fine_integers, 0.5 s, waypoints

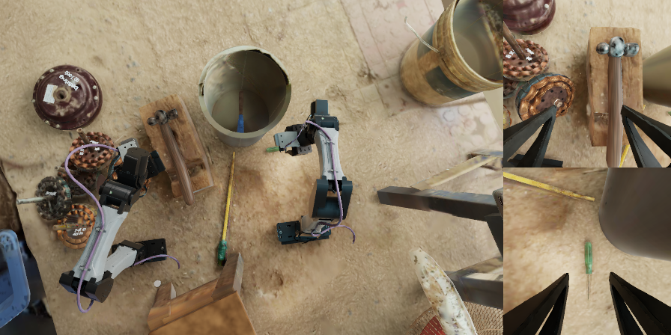R 320 -282 105, -4 52 -85, 100 6 -1, 52. L 313 201 226, 46 4 -89, 23 -97 8, 89. Camera 194 -124 1305, 5 -2 -100, -13 -99 1
32010,-28153,10473,-18385,-19550,-5113,5208,31317,20082,22607,30072,3821,7334,8899

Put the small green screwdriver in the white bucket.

31969,-28232,1583,-18333,-19541,-5097,5242,31321,20085,22610,30074,3820,7348,8960
